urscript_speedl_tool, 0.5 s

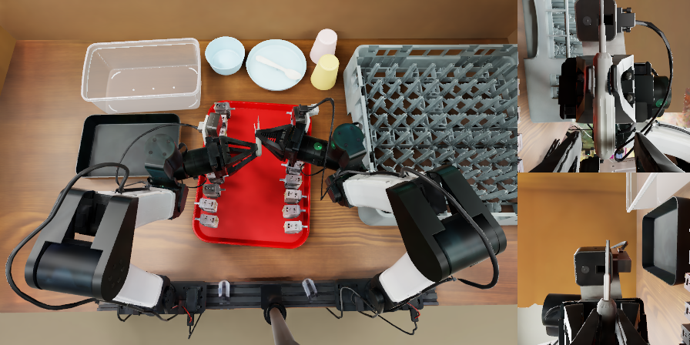R 6 600 281, -95 2 31, 1 100 -3, 10. L -15 597 243, 97 0 23, 0 -100 0, 34. Camera 787, 0 95 31, 100 0 0

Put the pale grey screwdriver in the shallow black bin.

speedl(in_tool([0.000, 0.000, 0.000, 0.00, 0.00, 0.00]), a=5) # right
rq_move(255) # right
speedl(in_tool([0.000, -0.001, 0.013, 0.00, -0.02, 0.00]), a=5) # left
rq_move(190) # left
